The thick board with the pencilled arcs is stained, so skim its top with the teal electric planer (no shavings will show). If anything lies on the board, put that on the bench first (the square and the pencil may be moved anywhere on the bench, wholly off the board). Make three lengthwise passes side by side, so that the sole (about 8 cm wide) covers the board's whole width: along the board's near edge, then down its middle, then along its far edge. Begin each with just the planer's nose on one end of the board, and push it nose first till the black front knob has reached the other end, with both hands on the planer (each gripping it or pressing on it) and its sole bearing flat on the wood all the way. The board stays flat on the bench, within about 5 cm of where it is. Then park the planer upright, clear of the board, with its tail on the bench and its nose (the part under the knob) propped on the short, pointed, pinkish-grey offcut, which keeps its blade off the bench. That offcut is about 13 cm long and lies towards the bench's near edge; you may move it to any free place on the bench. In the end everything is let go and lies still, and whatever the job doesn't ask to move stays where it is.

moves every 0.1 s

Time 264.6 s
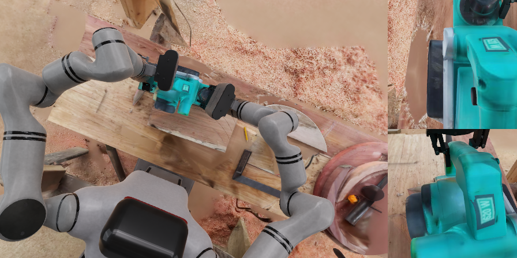C595 R508694262448581526546500589044e565627190 L468687274506600497473499404034e414617260

R489496508 L490495506
R489496508 L490495506
R488496509 L489495506
R487496510 L487495507
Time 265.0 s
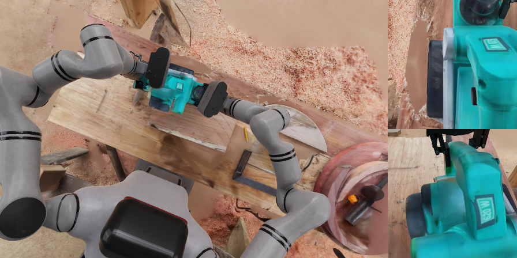C595 R503694263448581526546501589044e563627192 L463687275506600497473499404034e410617260

R486496509e491505506 L488495507
R486497509e491505506 L488495507
R486497509 L487495507
R486496509 L487495507
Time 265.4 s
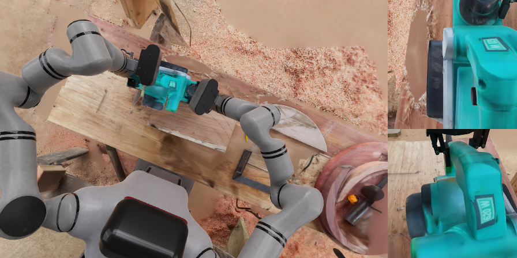C595 R497694265448581526546500589044e560628194 L457687277506600497473498404034e405617260

R488496509 L490495507
R488497509 L490495507
R487497509501502500490 L489495507
R486497509 L488495508
